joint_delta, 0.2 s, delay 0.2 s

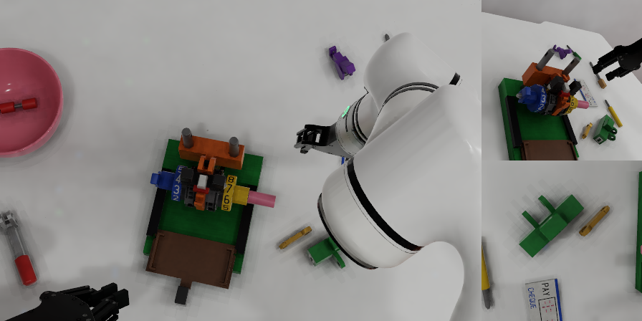R joints 117 108 -76 76 -97 -38 -28, 397 -124 107, 18 12 -98, 27 95 17, 53. L joints -56 -67 49 -104 95 67 -22, 233 134 172, 36 -77 -53, -48 -64 60, 15. Camera 102 9 1035, 30 -3 -95, -9 -100 0

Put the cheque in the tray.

R458537424394415472593501 L500500500500500500500499
